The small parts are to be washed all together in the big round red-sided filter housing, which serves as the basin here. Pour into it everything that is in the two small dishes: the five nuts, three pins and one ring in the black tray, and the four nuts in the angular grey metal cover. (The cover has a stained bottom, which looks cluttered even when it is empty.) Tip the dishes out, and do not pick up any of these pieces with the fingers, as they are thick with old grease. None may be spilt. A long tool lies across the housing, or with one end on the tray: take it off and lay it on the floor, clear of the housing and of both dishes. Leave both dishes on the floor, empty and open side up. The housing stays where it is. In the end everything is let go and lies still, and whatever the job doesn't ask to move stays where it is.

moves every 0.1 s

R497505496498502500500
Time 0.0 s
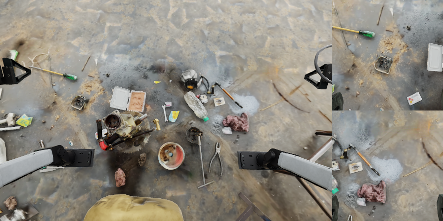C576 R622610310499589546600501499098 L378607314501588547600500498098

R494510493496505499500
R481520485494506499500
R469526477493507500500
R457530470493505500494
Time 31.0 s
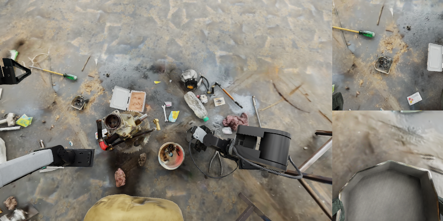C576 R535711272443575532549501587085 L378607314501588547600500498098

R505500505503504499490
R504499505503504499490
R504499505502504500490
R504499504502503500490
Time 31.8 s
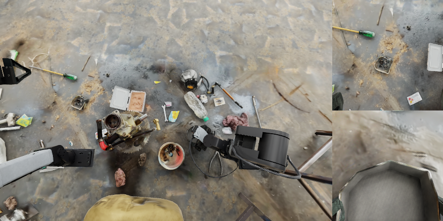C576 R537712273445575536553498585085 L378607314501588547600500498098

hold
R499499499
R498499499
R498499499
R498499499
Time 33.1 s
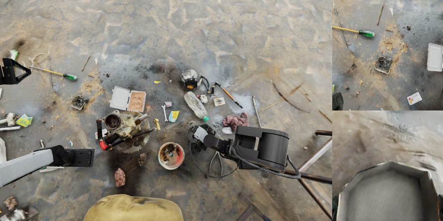C576 R537712273445575536553498585098 L378607314501588547600500498098

R497487500501500502500
R503476497
R506463495
R514456492500500499500
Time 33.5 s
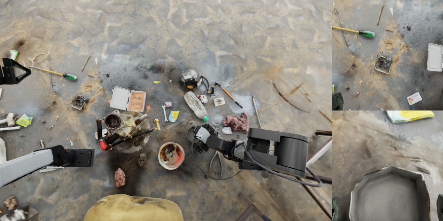C576 R537703272441572537552499586098 L378607314501588547600500498098

R521457490499501495500
R532466500497506491500
R542476509496511487500
R549486526496518487500
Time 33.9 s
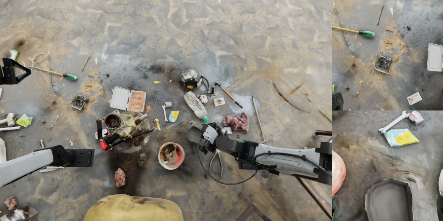C576 R540686273440569539555500584098 L378607314501588547600500498098

R551489539496523488500
R541494535497521491500
R529494526498516494500
R516497513499509496500
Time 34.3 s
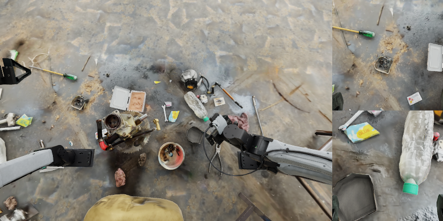C576 R551684282453574548570498572098 L378607314501588547600500498098

R509497507499505498500
R504495506500504500500
R501493506501503500500
R500493505501503501500
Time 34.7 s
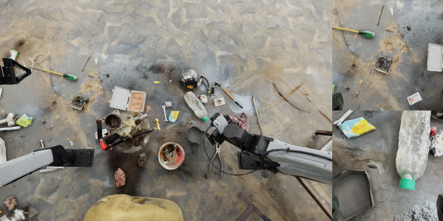C576 R553685282455576547571498571098 L378607314501588547600500498098

R500492506501503501500
R500493505501503501500
R501495504
R501498502
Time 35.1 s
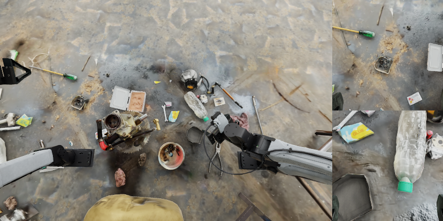C576 R553683284455575549572498569098 L378607314501588547600500498098

hold
hold
hold
hold
L501503508505504499500
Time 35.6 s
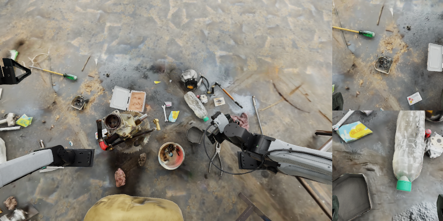C576 R553683284456575549572497569098 L378607314501588547600500498098

L502506517509509498500
L499522519514515496500
L494532520518518495500
L487547514521520496500
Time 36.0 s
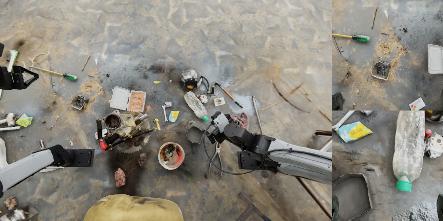C576 R553683284456575549572497569098 L376620315510585552599495490098

L485551514524522497500
L483554512528523499500
L482554512531523500500
L483553509534522503500
